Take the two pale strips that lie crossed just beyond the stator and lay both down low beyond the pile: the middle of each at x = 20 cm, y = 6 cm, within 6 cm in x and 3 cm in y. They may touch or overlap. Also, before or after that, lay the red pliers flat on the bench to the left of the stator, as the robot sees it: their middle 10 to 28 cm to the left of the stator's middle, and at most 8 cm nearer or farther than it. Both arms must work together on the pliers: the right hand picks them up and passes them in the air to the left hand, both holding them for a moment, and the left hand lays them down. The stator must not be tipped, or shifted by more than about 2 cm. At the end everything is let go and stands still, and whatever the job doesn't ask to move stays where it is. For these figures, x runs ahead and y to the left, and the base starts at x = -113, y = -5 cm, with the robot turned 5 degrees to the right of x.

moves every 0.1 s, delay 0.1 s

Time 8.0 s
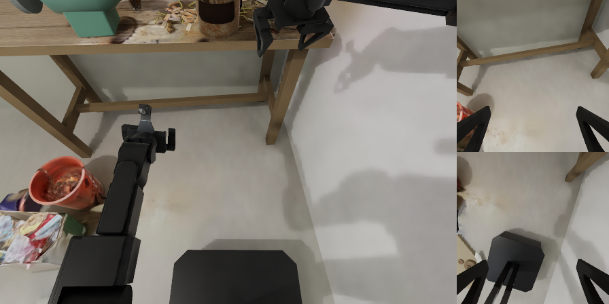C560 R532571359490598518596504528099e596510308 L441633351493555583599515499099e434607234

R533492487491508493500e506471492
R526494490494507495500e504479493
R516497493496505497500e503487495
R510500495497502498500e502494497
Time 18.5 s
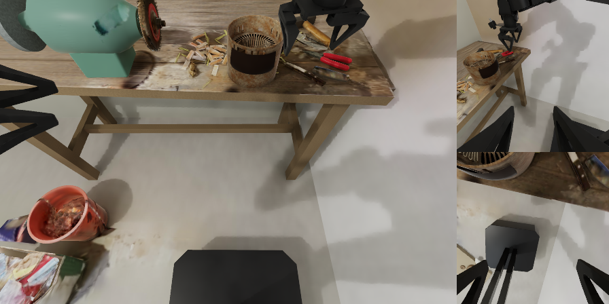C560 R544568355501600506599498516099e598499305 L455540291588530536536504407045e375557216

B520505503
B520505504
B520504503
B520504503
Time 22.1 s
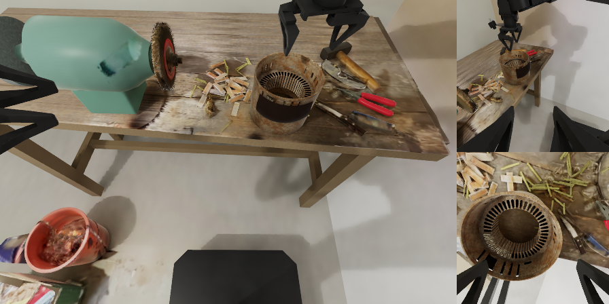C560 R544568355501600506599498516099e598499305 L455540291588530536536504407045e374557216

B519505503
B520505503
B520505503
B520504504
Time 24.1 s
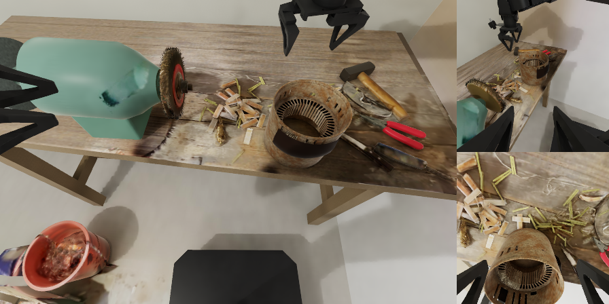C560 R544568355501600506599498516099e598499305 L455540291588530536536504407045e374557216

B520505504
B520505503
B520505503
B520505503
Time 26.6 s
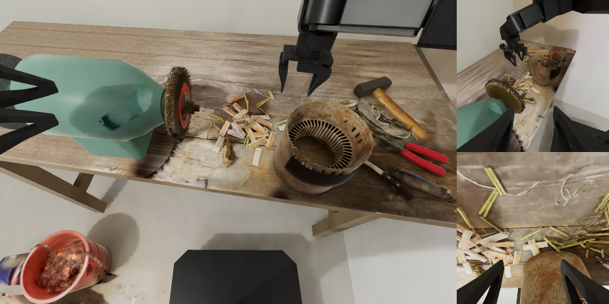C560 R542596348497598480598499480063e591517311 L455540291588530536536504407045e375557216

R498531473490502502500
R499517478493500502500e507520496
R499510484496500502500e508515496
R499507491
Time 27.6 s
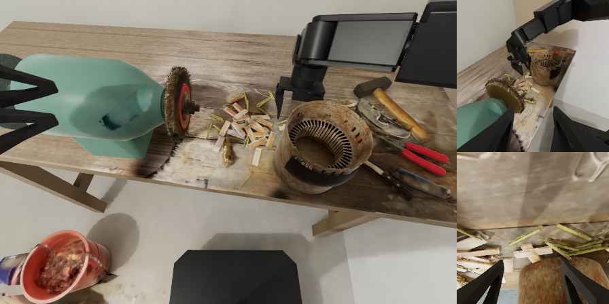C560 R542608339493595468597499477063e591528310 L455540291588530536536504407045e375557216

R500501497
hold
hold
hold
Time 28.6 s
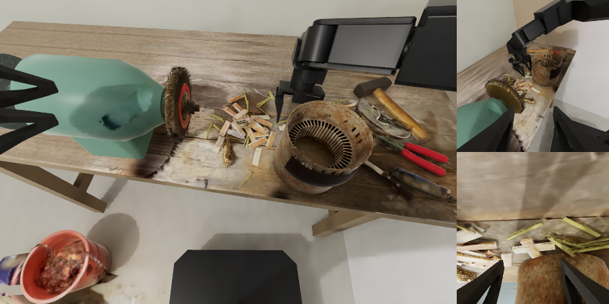C560 R541609336491591460598501479063e591529310 L455540291588530536536504407045e375557216

R500513500
R500509501500495499500
R501505501500491498500
R502503504501484497500
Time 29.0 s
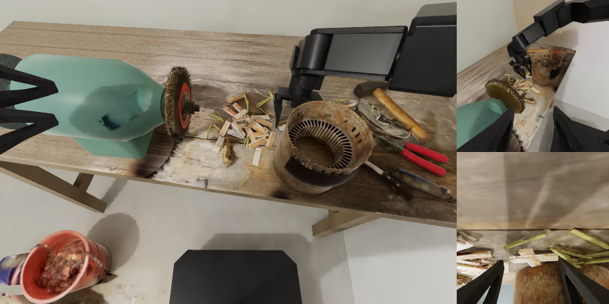C560 R541613335491590457599502483063e590531310 L455540291588530536536504407045e375557216

R504503507502480497500
R505503509502489497500
R505506509502498497500e488491505
R505505508503500497477e490492504
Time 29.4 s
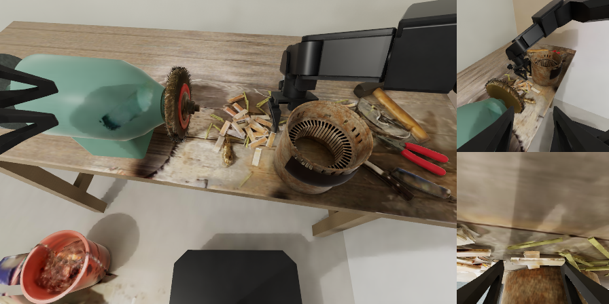C560 R540614334499589455600503502063e587529312 L455540291588530536536504407045e375557216

R506504509503499496477
R505505505503498496488
R503503505502499497492
R503503504502499497492
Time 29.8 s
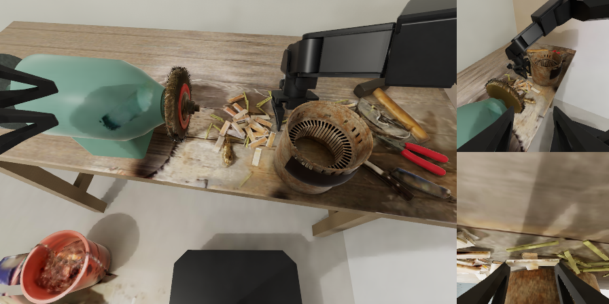C560 R541614335499590456600502502049e586527312 L455540291588530536536504407045e375557216

R503503505502499497492
R503503505502499498490
R503503504502499497490
R503503505502499497490
R503503505502499497490
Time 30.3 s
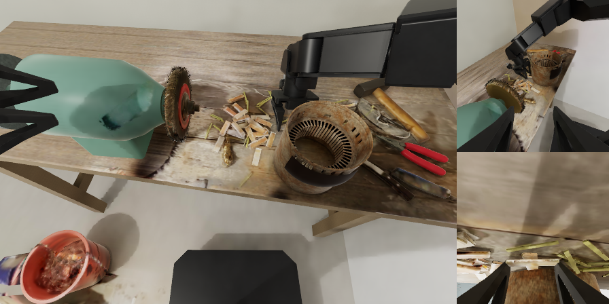C560 R541614335499590456600502502049e586527312 L455540291588530536536504407045e375557216

R503503504502499497490
R503503505502499498490
R503503505502499498490
R503503505502499497490
R503498505502499497490
R503494504502499497490
R502488506502499498490
R501482508502499498490
R495478520505496499490
R490478530508493500490
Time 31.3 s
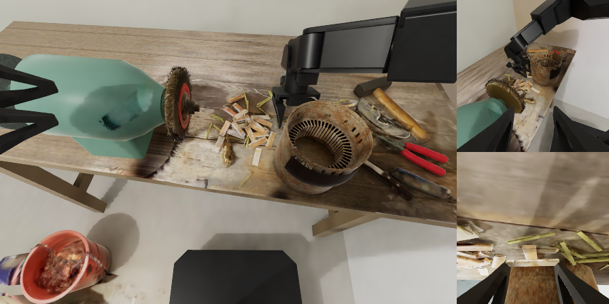C560 R541610336500590456600502503049e585525313 L455540291588530536536504407045e375557216

R483483548514490500490
R478485561518487501490e462482510
R479491561521486502490e464486508
R484495556521487501490
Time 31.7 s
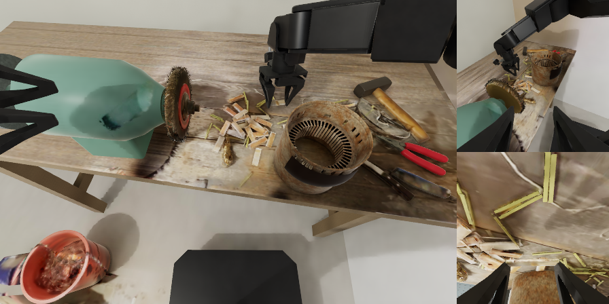C560 R532606353501597474598505522049e576521315 L455540291588530536536504407045e375557216

R488507552515490500490
R489515553511494499490
R492521538506499497490
R499520522503503497490
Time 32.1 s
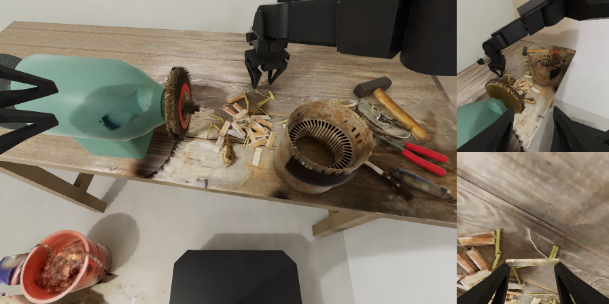C560 R524608372499600493593503537049e563523317 L455540291588530536536504407045e375557216

R506512514502503497490
R510506510502502497490
R507502507502501497516
R503501504501500497516
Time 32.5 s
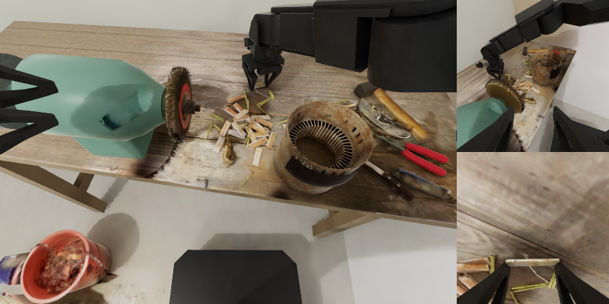C560 R524613376499600494594503535050e556528317 L455540291588530536536504407045e375557216

R502501503501499497512
R502501502501499497500
R502500502501499497500
R502500502
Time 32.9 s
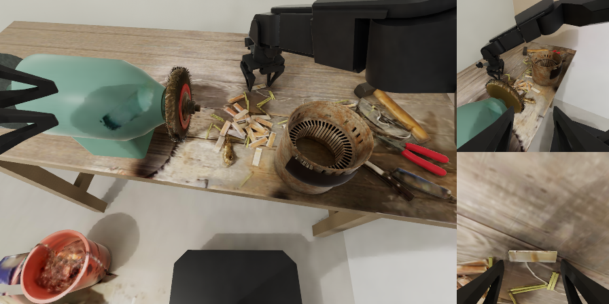C560 R524614376500600494594502535063e555529317 L455540291588530536536504407045e375557216

R501499502
hold
hold
hold
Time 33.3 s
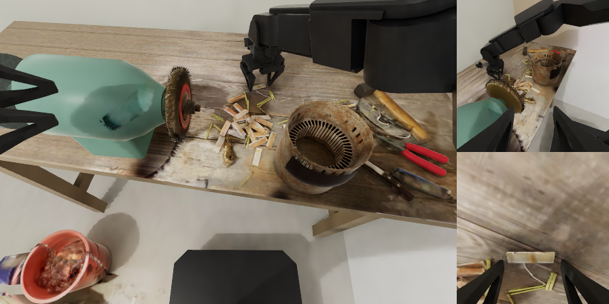C560 R525614377502600495594500535063e554529317 L455540291588530536536504407045e375557216

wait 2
R500489498
R500479496
R509477485500505501465
R522477479500512501465
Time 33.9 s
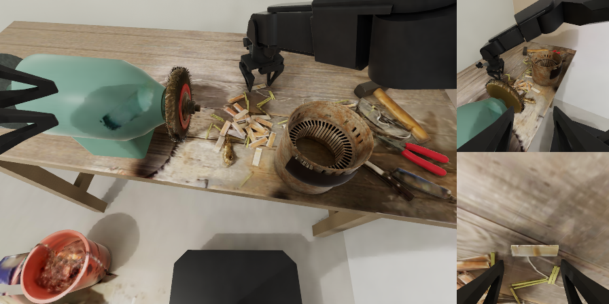C560 R525611375504600495594498533056e558526317 L455540291588530536536504407045e375557216

R529485461496514502479
R524488451494514502500
R513490443491508502500
R508490443490505502500
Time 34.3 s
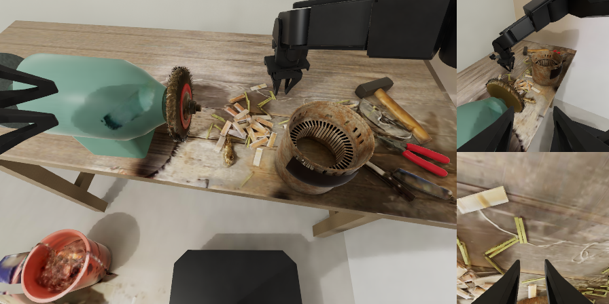C560 R539607361505599489599496509027e576520315 L455540291588530536536504407045e375557216

R501497451490501503500
R498504461490498503500
R497505475493499502500
R497506481495500501500
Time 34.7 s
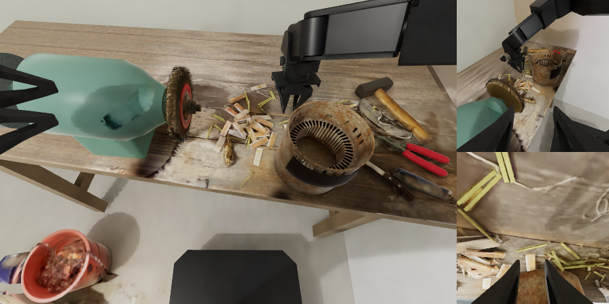C560 R541607345504597477600498507027e585519313 L455540291588530536536504407045e375557216

R499503488496500501500
R500500493e506505498
R500498497e506504498
R499499497
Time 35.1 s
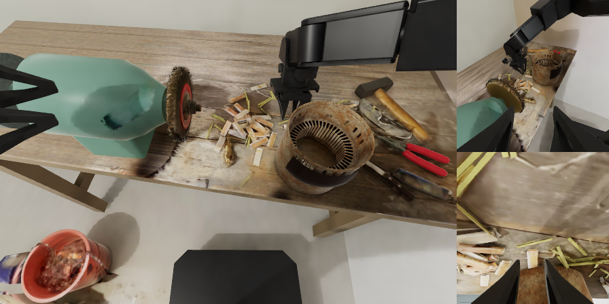C560 R540609341505596473600497508027e585520313 L455540291588530536536504407045e375557216

R499497498
R500497499
R500497499
R500498499
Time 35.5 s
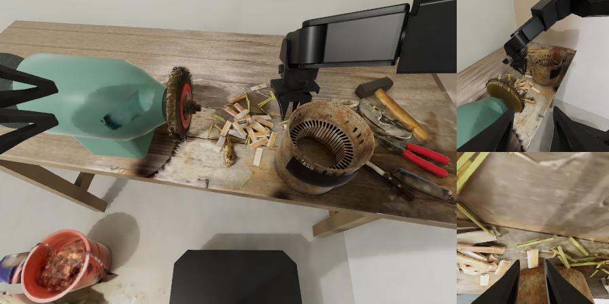C560 R540609341504596473600498507027e586521312 L455540291588530536536504407045e375557216

hold
hold
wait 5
R501502495
R501504489500499501500
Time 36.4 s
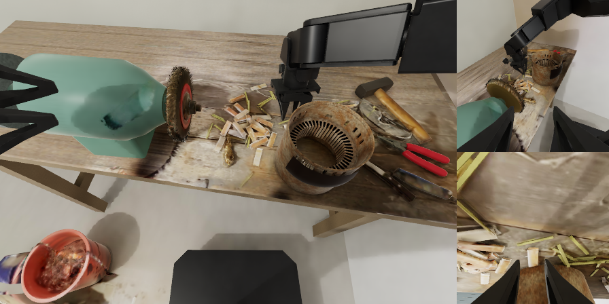C560 R540609341503596473600498507027e587521312 L455540291588530536536504407045e375557216

R501508487
R501510489
R499511494
R500511497
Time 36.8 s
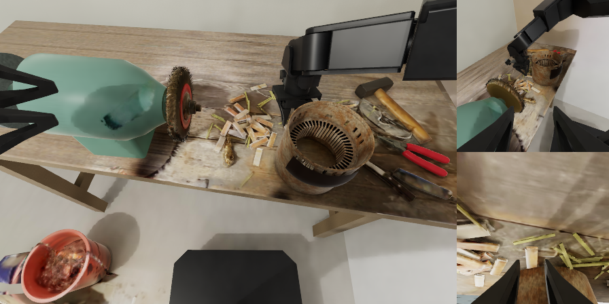C560 R541611337503596473600499508027e589523311 L455540291588530536536504407045e375557216

R500512499
R500512500
R501509502
R501506503
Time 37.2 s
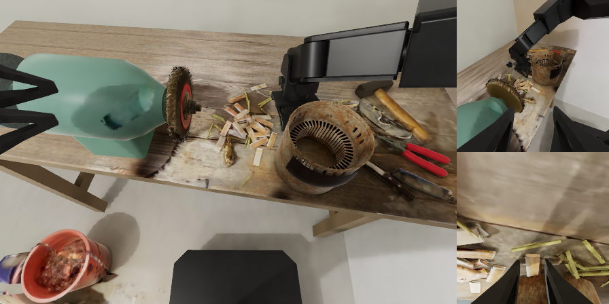C560 R541614336502596472600500508027e589525311 L455540291588530536536504407045e375557216

R501506503
R501506503
R501506503500501499473
R502506503500501499473
R500506501500500499486
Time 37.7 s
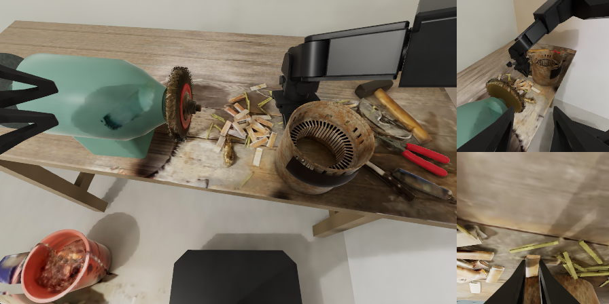C560 R541614336502596472600500508014e589525311 L455540291588530536536504407045e375557216

R500505501500500500488
R500505501500500500488
R500505501500500499487
R501505501
R500505501e500506500
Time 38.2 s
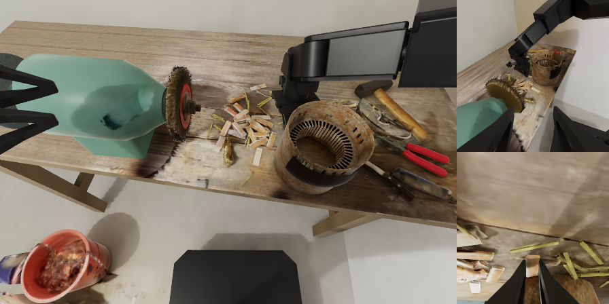C560 R541614337502596472600500508013e589525311 L455540291588530536536504407045e375557216

R500504501e500506500
R501505500
R501506500
R501506500
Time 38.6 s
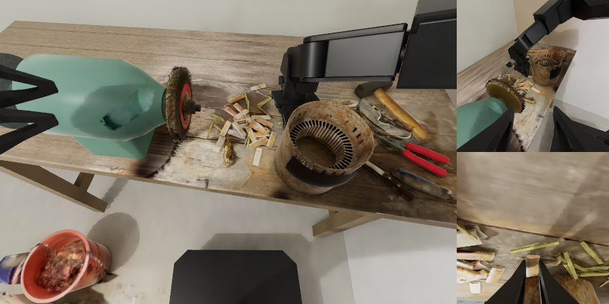C560 R541614337503596472600500508013e589526311 L455540291588530536536504407045e375557216

R501505500
R502505500
R502500501
R502495500
R501493501
R500492502
R499491502
R499490503
R498488505
R498486506
R498485508
R498485510
R497481514
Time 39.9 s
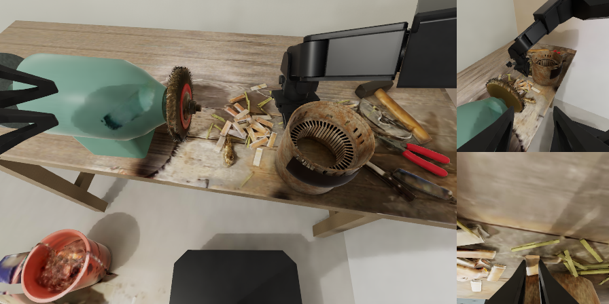C560 R541614336503596471600499508013e589526311 L455540291588530536536504407045e375557216

R496477518
R492469525505498501490
R489460533508496502490
R481454552513492503490
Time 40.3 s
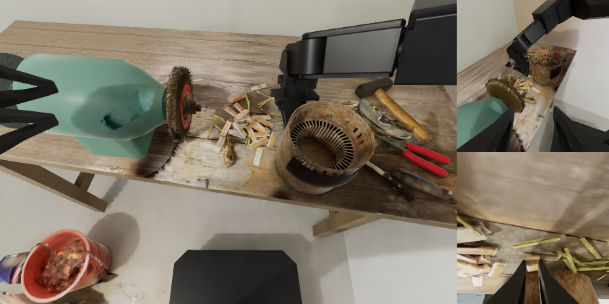C560 R540612337503595468599500510013e586524312 L455540291588530536536504407045e375557216

R476453567516490503490
R475476564515489502490e461481510
R479501556513487502490e459498509
R486512551508492499490
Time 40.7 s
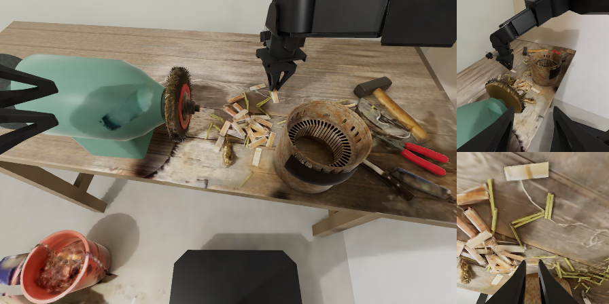C560 R529599360500599488595503530013e576516315 L455540291588530536536504407045e375557216

R491516551506498498490
R497519535503502498490
R502516520501504498490
R506513510501502498490
